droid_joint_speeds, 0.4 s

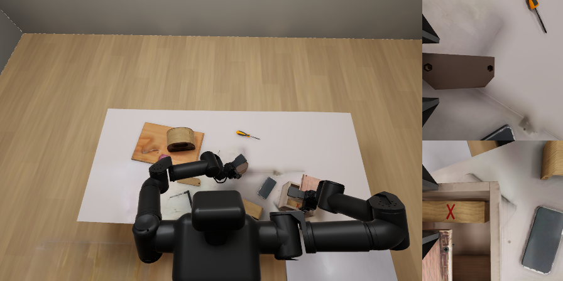R joints 2 -110 54 -126 -32 26 17, 164 -471 159, -1 1 -100, 95 -32 -1, 51. L joints 126 165 90 -87 76 45 28, 366 -123 99, 27 -42 -87, -83 -55 1, 65. Camera 6 3 1375, 40 2 -92, 1 -100 -2

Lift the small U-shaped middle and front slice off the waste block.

[0.00, 0.00, 0.00, 0.00, 0.00, 0.00, 0.00, 0.51, 0.02, 0.09, -0.04, 0.16, -0.07, -0.06, -0.09, 0.40]
